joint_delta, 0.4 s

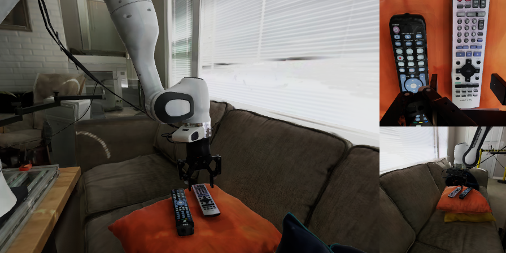R joints 30 37 -16 -127 7 164 105, 535 87 253, 5 -12 -99, 100 -7 6, 71. Camera 358 -466 622, 23 93 -27, 97 -24 2

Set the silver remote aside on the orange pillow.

R505518497518498503506501
